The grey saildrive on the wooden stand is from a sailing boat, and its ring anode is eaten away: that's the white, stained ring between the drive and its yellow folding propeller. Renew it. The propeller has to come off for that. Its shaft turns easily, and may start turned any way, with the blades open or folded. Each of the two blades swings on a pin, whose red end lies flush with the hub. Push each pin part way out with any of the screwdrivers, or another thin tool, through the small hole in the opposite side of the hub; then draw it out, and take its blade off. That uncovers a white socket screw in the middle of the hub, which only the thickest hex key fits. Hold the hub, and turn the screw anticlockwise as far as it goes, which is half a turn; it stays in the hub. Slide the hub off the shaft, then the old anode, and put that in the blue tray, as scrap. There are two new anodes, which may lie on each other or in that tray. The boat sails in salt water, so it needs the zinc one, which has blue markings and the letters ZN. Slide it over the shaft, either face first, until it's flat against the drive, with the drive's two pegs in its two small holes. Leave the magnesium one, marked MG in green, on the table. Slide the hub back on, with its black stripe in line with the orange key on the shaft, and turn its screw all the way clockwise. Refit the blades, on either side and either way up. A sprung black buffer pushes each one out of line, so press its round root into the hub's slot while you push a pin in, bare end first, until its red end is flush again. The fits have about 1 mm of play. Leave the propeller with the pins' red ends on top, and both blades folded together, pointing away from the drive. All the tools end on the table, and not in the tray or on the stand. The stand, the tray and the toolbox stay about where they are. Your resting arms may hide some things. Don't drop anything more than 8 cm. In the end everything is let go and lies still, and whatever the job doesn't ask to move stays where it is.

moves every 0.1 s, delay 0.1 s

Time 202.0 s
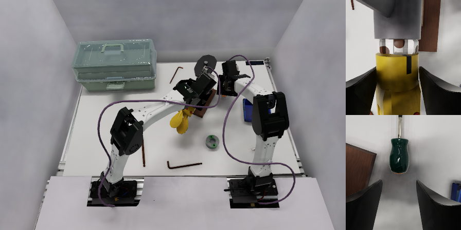C559 R564726417512581557599497484052 L517702390514574566587523456063

R499482518509503500500 L496494505489499476500
R498483516508503500500 L496494504488499475500
R498484514507502500500 L496493504488498475500
R499488511505502501500 L496493504487498475500
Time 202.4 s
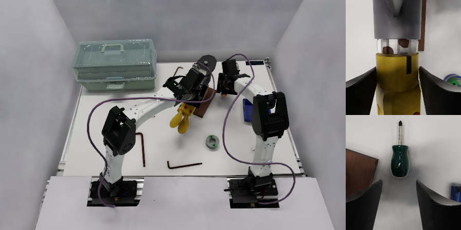C559 R564724419513579561598497483052 L518702390530576557589500454063

R500494505503501500500 L496493504487498475500
R501498501 L496493504487499475500
L496493504487499475500
L496492504487499475500
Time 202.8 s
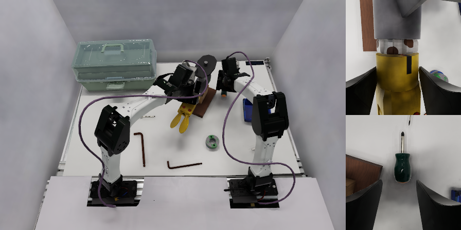C559 R564721422513576564598498481052 L518702390548574548586473456062

R500501498 L495492504487499475500
R500501498 L495495504487499475500
R500501498 L495497504486499476500
R500501498 L495500504485499476500
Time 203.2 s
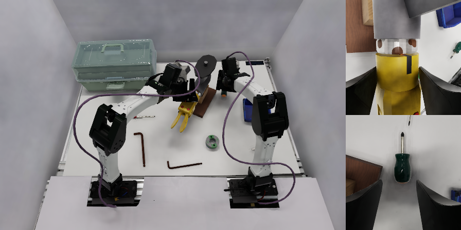C559 R564721422513576564598498481052 L518702390567564537574445461062

R500501498 L495502504484499476500
R500501498 L495503504484499476500
R500501498 L495505504483499476500
R500501498 L495505504483499476500
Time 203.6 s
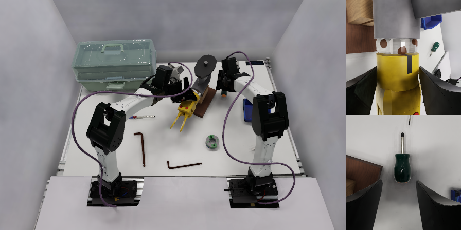C559 R564721422513576564598498481052 L518702389580552531560426469062

R500501498 L495505504482500475500
R500501498 L495505504482501474500
R500501498 L495504504482502474500
R500501498 L496504502482502474500
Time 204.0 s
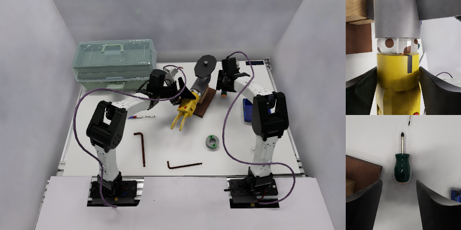C559 R564721422513576564598498481052 L518702389590535527541411480062

R500501498 L497503501482503474500
R500501498 L498503500482503473500
R500501498 L499503499482504473500
L499503499483503473500
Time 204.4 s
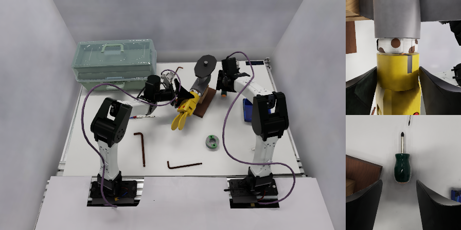C559 R564722422513576564598498481052 L519702389596516522518402492062

L500502498483503474500
L501500500486502477500
L502497502489501479500
L502495504491501482500
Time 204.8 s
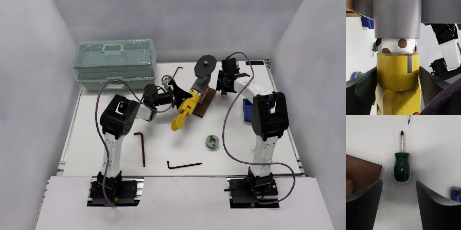C559 R564722422514576563598498481052 L519701389598497520496400504062

L502492506493500483500
L502492507495500487500
L502494504498500491500
L501496502500501495500
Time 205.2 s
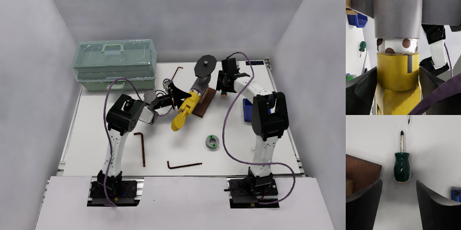C559 R564722422514576563598498481052 L519701389597488521485402511062

L501498499501501497500
L501499498502502498500
L501499498502502498500
L501499498502502498500
L501499498502502498500
L501499498501502498500
L501499498501502498500
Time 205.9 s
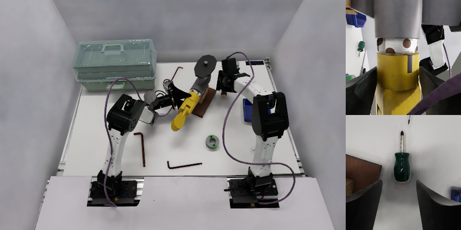C559 R564722422514576563598498481052 L519701389597488521485402511062

L501498499
L501498499
hold
L501498499
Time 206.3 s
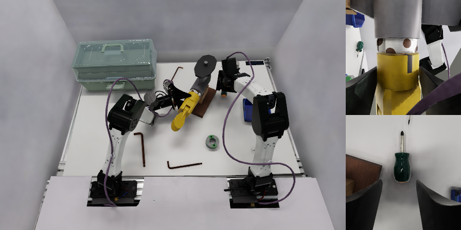C559 R564722422513576564598498481052 L519701389597486521483402512062

hold
hold
hold
hold
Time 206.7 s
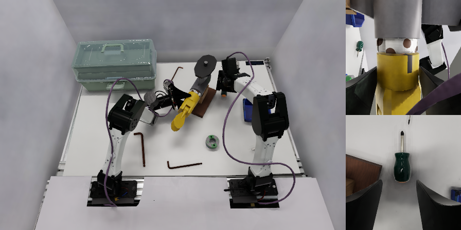C559 R564722422513576564598498481052 L519701389597486520483402511062

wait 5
R502512502
R504521504
R504523505
R504525509
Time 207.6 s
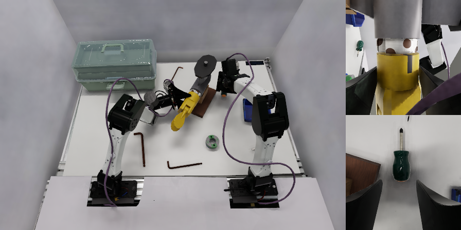C559 R564723421514577563598498481052 L519701389597486520483402511062

R502526511
R502530510
R503529508
R503528507
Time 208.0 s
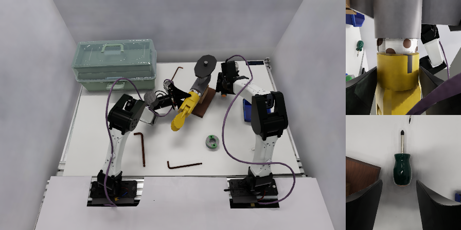C559 R564727422513576564598498481052 L519701389597486520483402511062

R504525507
R504525507
R504525506
R504526506
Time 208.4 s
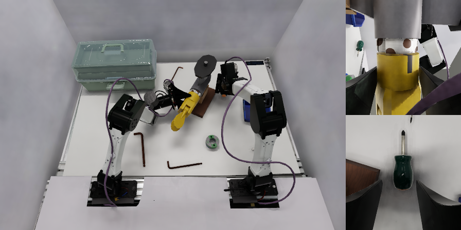C559 R564729423513575565598499482052 L519701389597486520483402511062

R505526506
R505525506
R505523505
R505520504
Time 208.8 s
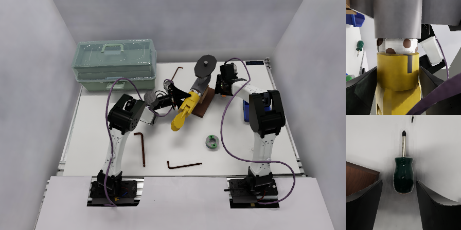C559 R563731423513575565598499482052 L519701389597486520483402511062

R505519504
R506518503
R505517502498501500460
R504511501499501500460
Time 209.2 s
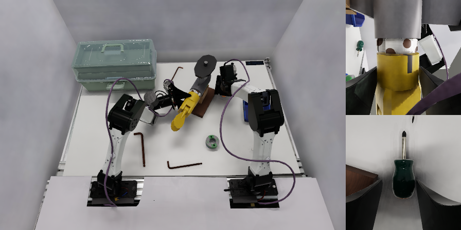C559 R564735424513576563598498482041 L519701389597486520483402511062

R502502502500501500460
R500502500500500500468
R500502500500500500468
R500501500500500500468
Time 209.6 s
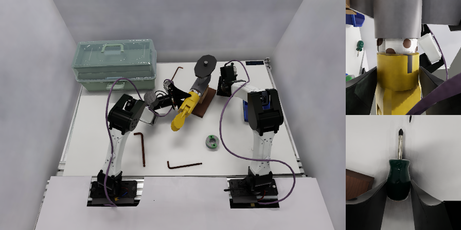C559 R565735424513576564598498482033 L519701389597486520483402511062

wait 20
R500487498
R500472497
R495464490501496500490
R491456482502491501490
R486453471506484501490
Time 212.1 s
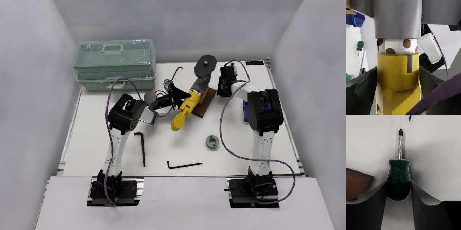C559 R565735422512577562599498483033 L519701389597486520483402511062

R481451466510479502490
R482455479512482502490
R479456485515480503490
R476458486517478504490
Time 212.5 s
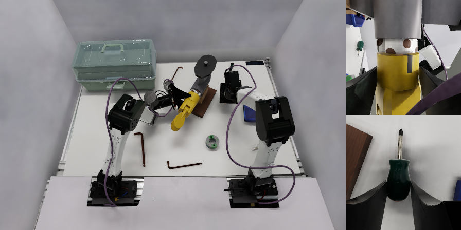C559 R564730409503577563600499497033 L519701389597486520483402511062

R478463486515480503490
R475459484517478503490
R472456486519476504490
R475461488517479504490
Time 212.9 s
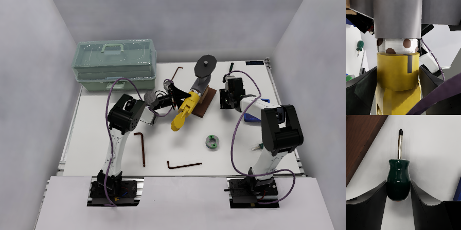C559 R560729398490574566599500514033 L519701389597486520483402511062

R473460484517478504490
R472460483518476504490
R475464484516479504490
R474463480517477504490
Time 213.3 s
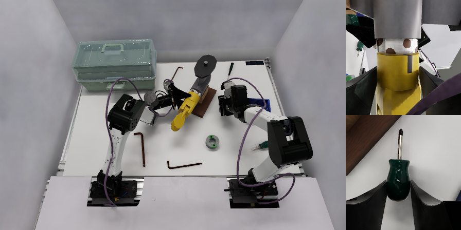C559 R557726390478570568596501529033 L519701389597486520483402511062

R472462480518475504490
R475466482516479504490
R474465478516477504490
R473465476516475505490
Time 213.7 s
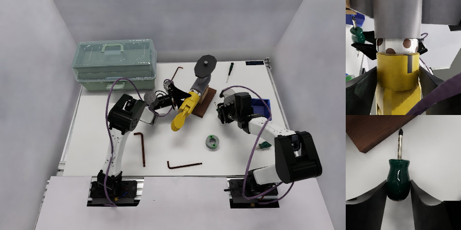C559 R553722380463564568588501547033 L519701389597486520483402511062

R476469479514478504490
R474469475515476504490
R473470471514475504490
R476476472512478503490
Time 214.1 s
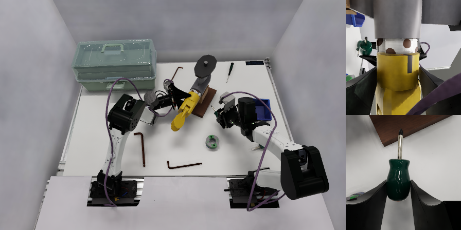C559 R549718371450557565578498562033 L519701389597486520484402511062

R475474468512476504490
R475476467511476503490
R478481469509478503490
R475480473508480503490
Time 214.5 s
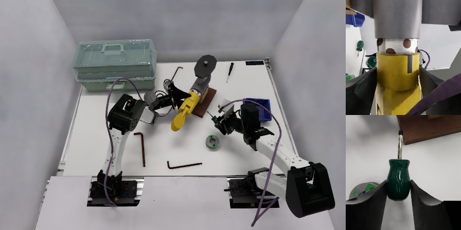C559 R544715362437550559566493575033 L519701389597486520484402511062

R474480478507482503490
R475482481506484502490
R477482488506488502490
R480482495505491502490
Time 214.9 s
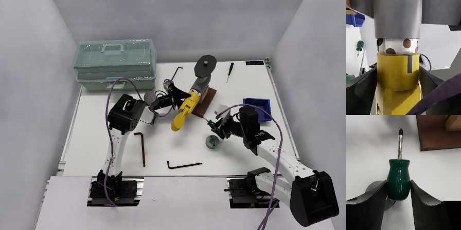C559 R539713358431548553557491582033 L519701389597486520484402511062

R481482500504494502490
R483481504504495503490
R484478507505497503490
R485473510507498503490
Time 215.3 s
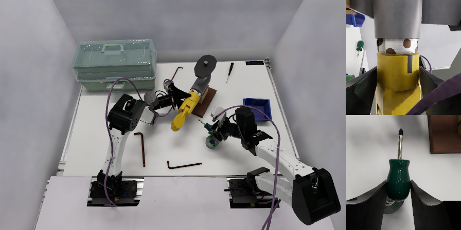C559 R536715355428551548552493585033 L519701389597486520484402511062

R483469513508498504490
R484467515509499504490
R487468514508500505490
R489469513508500505490
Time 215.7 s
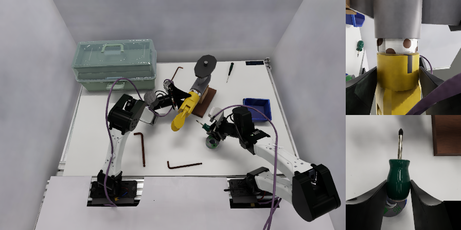C559 R534715355428551547551493586033 L519701389597486520484402511062

R490469512508500505490
R490469512509500505490
R490470512509500505490
R491472511508499504490
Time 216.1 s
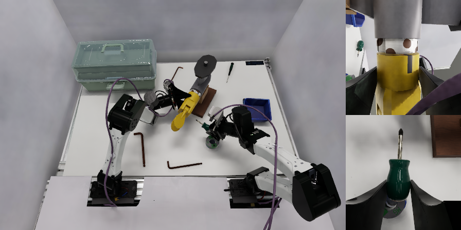C559 R533712356427549548551492586033 L519701389597486520484402511062

R495480507506500503490
R498488503503500502490
R500497499
R500501498
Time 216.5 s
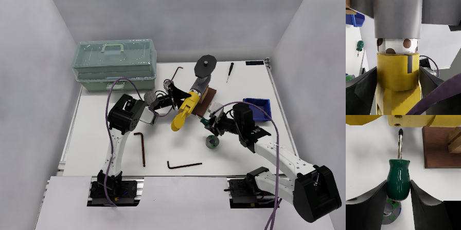C559 R532707358426544551551488585033 L519701389597486520484402511062

R500503498
R500503499
R500503499
R501503499
R501503499
R501503499
R501503499
R500503499
R500503499
R500502499
R501503499
R500503499
R500502499
R500502499
R500502499
R500502499
hold
R502504498499499498490
R503506496499498496490
R500505498499498494490
R497501501499498493490
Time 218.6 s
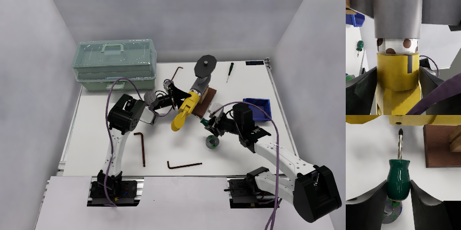C559 R532708357426546549551490586033 L519701389597486520484402511062

R495497505500498492490
R496493507501499493490
R497491508503501496490
R498491507503502500490
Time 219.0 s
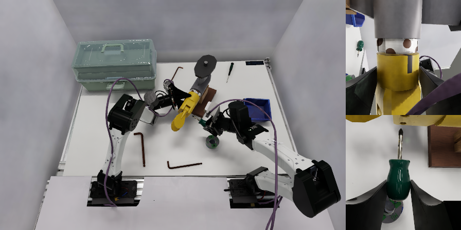C559 R530708358428551547548489587033 L519701389597486520484402511062

R499493506503502500490
R499493506503502501490
R499493506503502501490
R499493505
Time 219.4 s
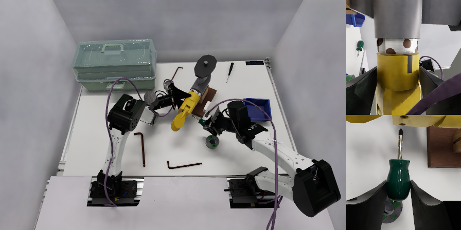C559 R530708358428551547548488587033 L519701389597486520484402511062

R499493505
R499493505
R499493505
R499493504
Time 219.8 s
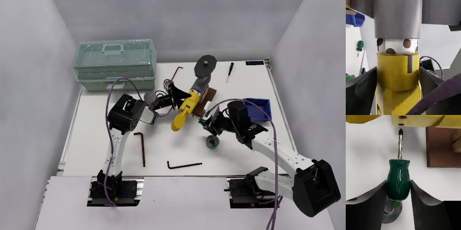C559 R530708359429551548549488586033 L519701389597486520484402511062

R499494503
R499495502
R499495502
R499496501
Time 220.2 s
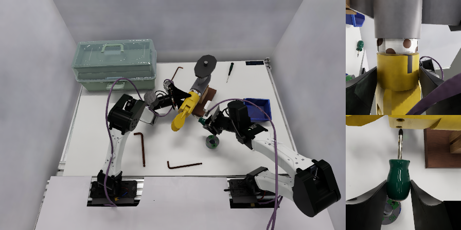C559 R530707359429550549550487586033 L519701389597486520484402511062

R500496501
R500498500
hold
hold
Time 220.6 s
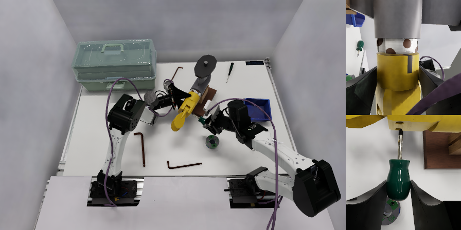C559 R529706360428549549550487586033 L519701389597486520484402511062

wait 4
R499500500499499499490
R499499501499499498490
R499500500
R500504498498499497490
R500507498497499497490
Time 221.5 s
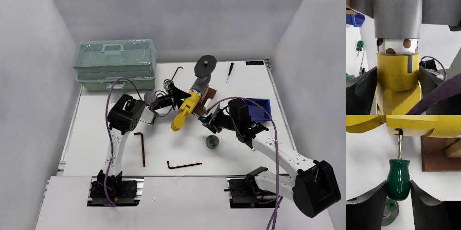C559 R529704360428548550550486586033 L519701389597486520484402511062

R501507498497500497490
R500507499497500497490
R499507499498500497490
R499506499
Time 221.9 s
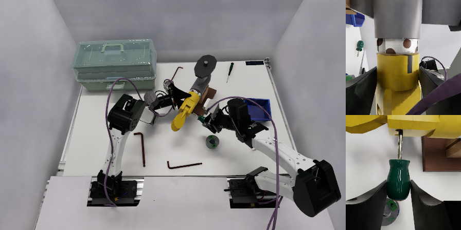C559 R528704360428549549549486586033 L519701389597486520484402511062

R500505499
R501505500
R501505500
R500505500
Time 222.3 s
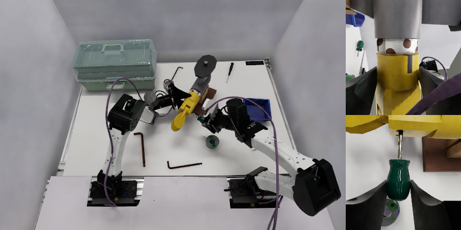C559 R528705360429550549549486586033 L519701389597486520484402511062

R499503500
R499502500
hold
hold
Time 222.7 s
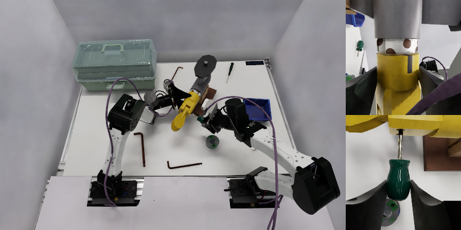C559 R528706360429551549549486586033 L519701389597486520484402511062

hold
R499500501
R498500501
R498500501
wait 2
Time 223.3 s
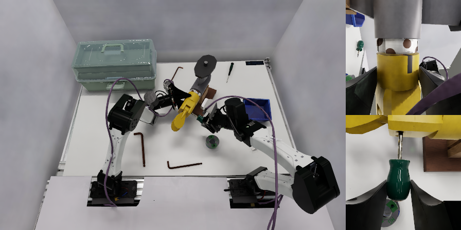C559 R527705361429551549549486586033 L519701389597486520484402511062

hold
R498498502500500501490
R497496504501501502490
R497493505502501503490
R497494505502501503490
R495493506502501503490
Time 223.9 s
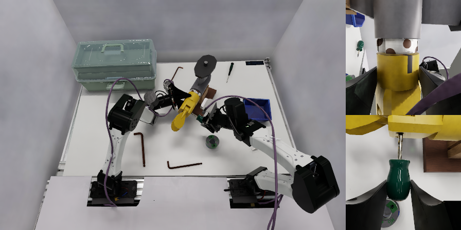C559 R527705361429551549549486586033 L519701389597486520484402511062

R492492507502501503490
R490491508502501503490
R490490508502501503490
R489489509503501504490
R488487509503501504490
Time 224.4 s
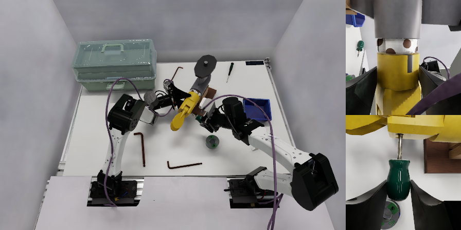C559 R526706361430553548549487586033 L519701389597486520484402511062

R487486510504501504490
R487484510504501504490
R491488507503500504490
R495491505503500503490
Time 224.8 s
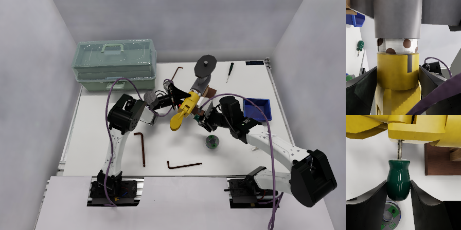C559 R524706362430553548549487586033 L519701389597486520484402511062

R497493503502499502490
R497493502
R497493502
R497493503
R497493502
R497493503
R497493502
R497493502
R497494502
R497494502
R497494502
R497494502
R497494502
R497495502
R497495502
R498496502
R498495502
R498496502
R497496501
R497496501
R497496501
R498496501
R498496501
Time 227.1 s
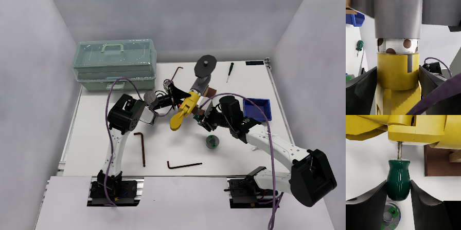C559 R524705362430553548549487586033 L519701389597486520484402512062

R498497501
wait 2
R507505498500502498490
R514511496499502497490
R519513493499503496490
R522515488498503495490
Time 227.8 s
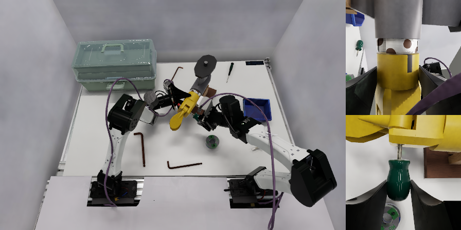C559 R523704363429551548549487586033 L519701389597486520483402513062

R526517484498503494490
R528520482497503493490
R531526479495503492490
R533533477493504490490
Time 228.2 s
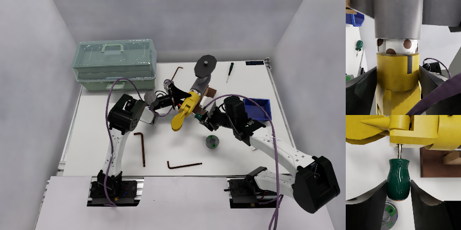C559 R526701361428547551549482586034 L519701389597486520483402512062

R524530482492504491490
R514526487491504492490
R512528489490504492490
R512529490490504492490
